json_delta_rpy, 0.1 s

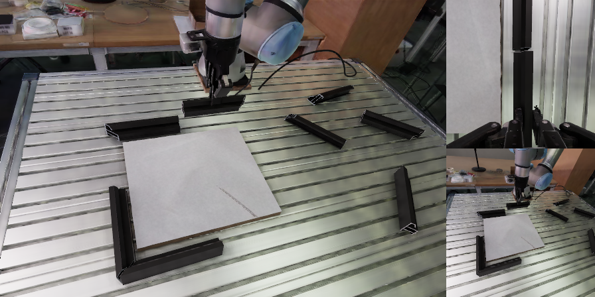R 215 -94 81, 0 1 -100, -100 -3 0, 15. Camera 744 -295 494, -63 30 -72, 30 95 13

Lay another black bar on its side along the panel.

{"arm": {"position": {"x": -0.1, "y": -0.1, "z": -2.0}, "grip": 0.00}}
